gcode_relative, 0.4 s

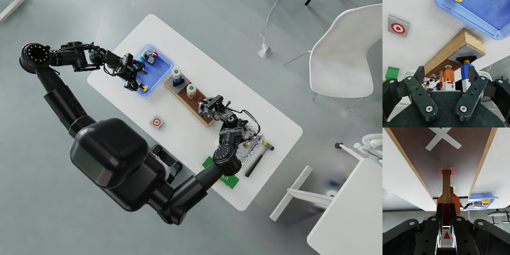R 450 -18 142, 13 74 -66, -99 17 0, 11. L 324 260 207, 30 -50 -81, 86 51 0, 78. Camera 143 -203 1316, 14 11 -98, 65 -76 0

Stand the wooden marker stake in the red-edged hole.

T1 G91 G1 X0.0 Y0.3 Z-5.6 A0.0 B0.0 C0.0 S0.0
T2 G91 G1 X0.0 Y0.0 Z0.0 A0.0 B0.0 C0.0 S78.8
